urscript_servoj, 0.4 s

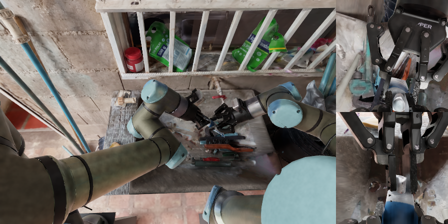R joints 59 -93 127 -97 -53 50, 400 -198 145, 0 71 -71, 100 -1 -1, 36. L joints 38 -74 120 -175 -114 195, 401 -167 176, 3 -71 -71, -97 -20 15, 17. Camera 83 14 773, 52 -3 -85, -3 -100 1
servoj([1.0287, -1.6303, 2.2196, -1.6855, -0.9288, 0.8805]) # right
rq_move(151) # right
servoj([0.6715, -1.3003, 2.0988, -3.0576, -1.9932, 3.4048]) # left
rq_move(206) # left

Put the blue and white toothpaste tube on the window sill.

servoj([1.0282, -1.6303, 2.2196, -1.6873, -0.9308, 0.8805]) # right
rq_move(255) # right
servoj([0.6712, -1.3082, 2.1018, -3.0540, -1.9897, 3.4075]) # left
rq_move(138) # left
